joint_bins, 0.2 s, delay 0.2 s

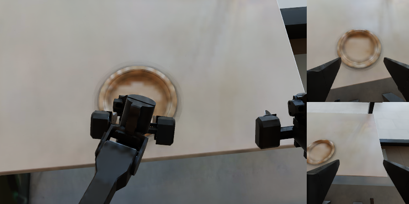R joints 1 71 74 -44 -1 -1, 359 -242 284, 76 3 -65, 4 -100 0, 86. L joints -26 97 75 -26 -13 -10, 429 82 167, 67 -9 -73, -18 -98 -4, 86. Camera 66 73 1021, 42 -4 -90, -10 -100 0

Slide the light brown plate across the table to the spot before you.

128 128 128 128 128 128 255 127 129 129 128 124 131 255
